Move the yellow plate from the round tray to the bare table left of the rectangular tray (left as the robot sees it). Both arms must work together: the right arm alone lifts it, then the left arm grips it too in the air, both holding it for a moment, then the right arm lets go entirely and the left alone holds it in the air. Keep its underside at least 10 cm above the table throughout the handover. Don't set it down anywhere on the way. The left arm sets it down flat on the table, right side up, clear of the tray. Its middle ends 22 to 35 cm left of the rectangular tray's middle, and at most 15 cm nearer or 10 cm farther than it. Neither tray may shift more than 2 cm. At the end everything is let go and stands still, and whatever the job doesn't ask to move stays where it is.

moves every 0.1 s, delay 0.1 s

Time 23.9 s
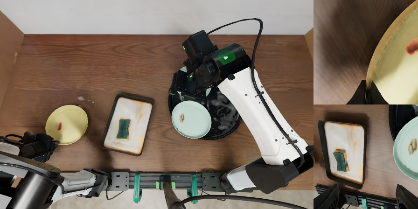C571 R518637308463593507591537482059 L392691275512593534535464587003

L510516496500500496498
L511516495500500496498
L511513495499500495498
L510510495499500495498
L509509496499500495498
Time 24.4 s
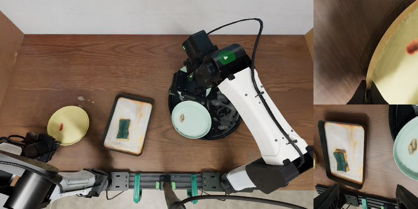C571 R518637308463593507591537482059 L392693274512593534535464587003

L509509496500500496498
L509508496500500496498
L508507496500500496498
L505505497
L504504497
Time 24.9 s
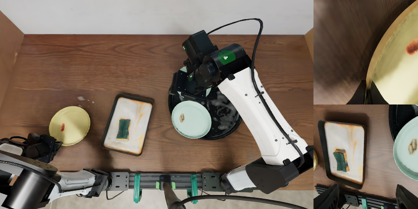C571 R518637308463593507591537482059 L394695274514593535533462586003

L503503497
L502502497
L501502497
L500502497
L500502497
L501501498
L500501498
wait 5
L499497499499500501540
L498494500499500501540
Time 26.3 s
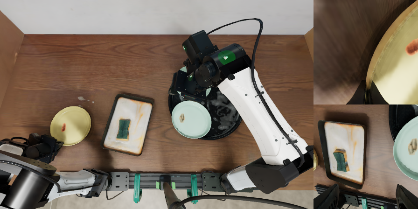C571 R518637308463593507591537482059 L394695274515592535533462586010

L496481503500500501531
L493472500497500501509
L493455502500500503500
L488440508505500507500
L494434505507500509500
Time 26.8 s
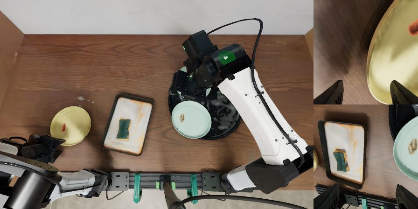C571 R518637308463593507591537482059 L398689271522593528531466589048

L501435501508500509500
L508443497507499508500
L509450496508499508500
L502464501508500508500
L495475506507500507500
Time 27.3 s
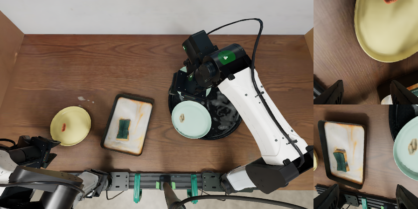C571 R518637308463593507591537482059 L404671266520594528531467589048

L492482510507500506500
L493484510507500505500
L493484510507500505500
L493484510507500505500
L494486509506499504500
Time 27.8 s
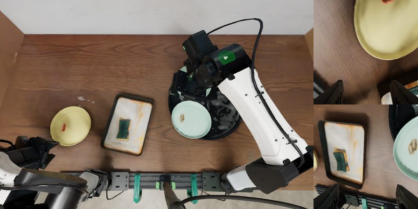C571 R518637308463593507591537482059 L403668266518594529533466588048

L497490508505499502500
L500494505504499501500
L501497503
L501499502
hold
